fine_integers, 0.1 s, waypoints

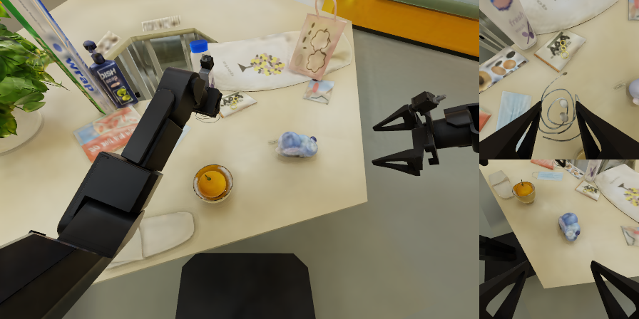R 475 -296 182, 25 67 -70, 94 -34 0, 99. L 642 117 130, 47 -17 -86, -33 -94 1, 54. Base. Camera 219 23 549, 50 0 -86, 0 -100 0
47513,-29584,18181,-20874,-14659,-8770,9880,64240,11688,13009,29062,-4904,7820,5402,0,0,0

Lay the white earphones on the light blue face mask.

47502,-29581,18180,-20745,-14678,-8642,9908,64951,15689,13833,29708,-2115,8049,4777,0,0,6
